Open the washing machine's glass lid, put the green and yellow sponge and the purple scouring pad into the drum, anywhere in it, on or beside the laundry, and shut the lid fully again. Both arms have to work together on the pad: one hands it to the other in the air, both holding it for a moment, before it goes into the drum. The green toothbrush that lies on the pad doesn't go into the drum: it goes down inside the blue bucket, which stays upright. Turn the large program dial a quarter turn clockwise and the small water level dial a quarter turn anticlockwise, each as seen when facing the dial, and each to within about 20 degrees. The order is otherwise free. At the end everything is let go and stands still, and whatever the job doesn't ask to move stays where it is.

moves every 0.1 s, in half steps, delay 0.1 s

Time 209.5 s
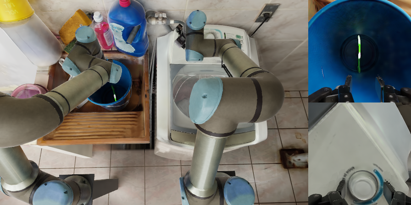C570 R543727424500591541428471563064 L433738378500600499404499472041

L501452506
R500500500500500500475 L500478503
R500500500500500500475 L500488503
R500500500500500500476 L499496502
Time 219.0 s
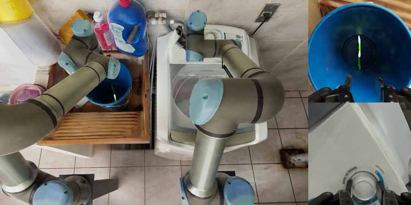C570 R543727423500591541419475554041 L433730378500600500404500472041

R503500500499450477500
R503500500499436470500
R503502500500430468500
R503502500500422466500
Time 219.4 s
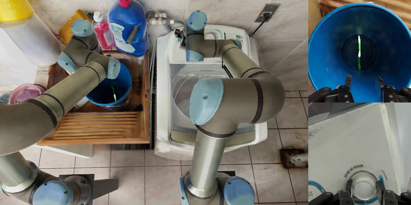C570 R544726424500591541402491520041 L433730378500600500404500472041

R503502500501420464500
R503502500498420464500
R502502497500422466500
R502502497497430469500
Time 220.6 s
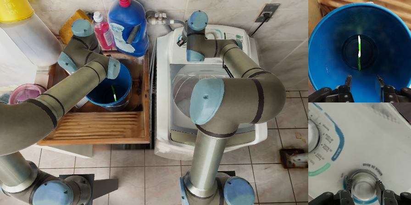C570 R544726424499591541427528437040 L433730378500600500404500472041

R501504498
R501504498
R501504498
R501504498
R501504498
R501504498
R501504498
R501504498
R501504498500500500529 L509500491502506497500
R501504498500500500529 L514500483505512496500
R501502498500500500528 L533500464511524491500
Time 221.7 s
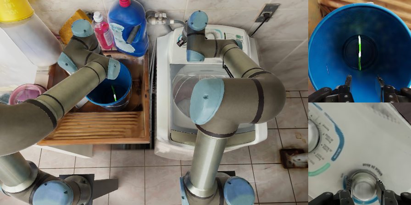C570 R544727423499591541427528437055 L435730377501600501403501475041

R500500500500500500514 L543502452515534489500
R501480491 L558502438522542483513
R502460484 L562502433523546485513
R509436463498500503500 L564500430524548483512
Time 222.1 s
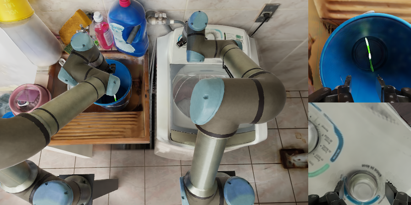C570 R544724422499591541427527437069 L444731367512599512401512500054

R519426449495502507500 L564500430523548482500
R548442429490504517491 L564502430523548482509
R569466419486508527491 L562502429523546482509
R597492404482510536492 L562502429524548483508
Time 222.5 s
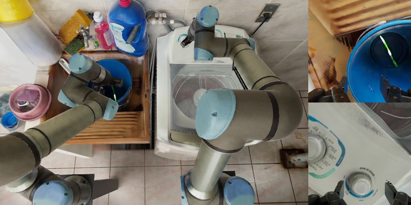C570 R551715410492593535423517438060 L456731354528594520407520532063

R603498399480510539500 L562500429524548483500
R609504394478510541491 L565502428523548485508
R608504395477512543491 L565502428522546483508
R608504395478512541492 L564502427523548482508
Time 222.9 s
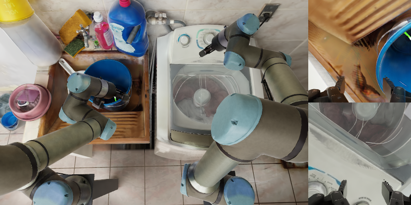C570 R571715391469592523419487443051 L467731341544587523424522561071

R610504396478512541500 L564502427523548482500
R608504395478512541490 L564502427524548483509
R611504395477512543490 L564504427523546485509
R608502395477512543491 L562504426523548485508
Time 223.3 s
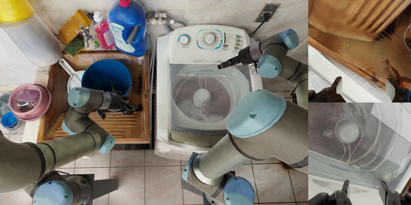C570 R588716374450585515421461452046 L478731329559578520446519582076

R611502398478512541500 L562504426522548483500
R610504396478512541491 L566508427522546483508
R611504398478512541491 L570512425522544483508
R611504398478512541491 L574518430519538487508
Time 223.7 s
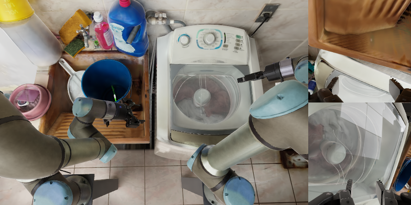C570 R611717352427568507434432467032 L491732314573568510478509597088

R611504398478512541500 L572522436515532489500
R607510397478510541492 L568526445510522492500
R603514399480510539492 L566528451509518494500
R585532403483508532493 L566532458505512496500
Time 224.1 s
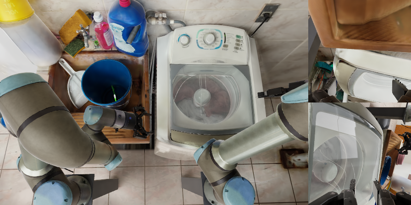C570 R628718336413550505450415480028 L503735304578563504493502600088

R567548408486508527500 L565534463504508498500
R541564421490504517500 L562534468
R526570432494504513500 L560534471
R508572447 L552532475
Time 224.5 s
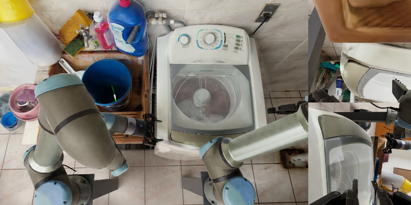C570 R640729319407535505464407490024 L516742297579562501498500600088

R500572451 L547530479
R497556466 L533522484
R496542475 L525516488
R498520489 L511508495
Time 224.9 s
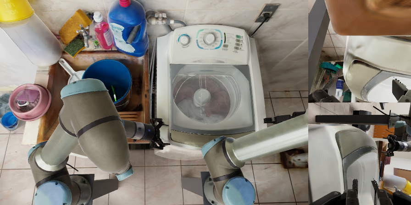C570 R640739312406534505465407491024 L522746294578562501498500600088

R499510494 L506504499
hold
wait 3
L502498501497490500492
L504494501493480503493
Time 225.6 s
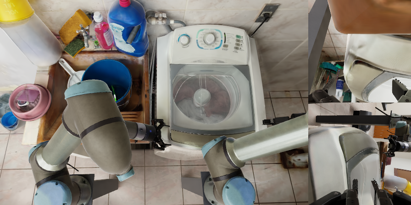C570 R640741311406534505465407491024 L523746294578562502498500600088

L510486497487462505493
L512480496484450506500
L515480496481438506500
L514482498480436508500
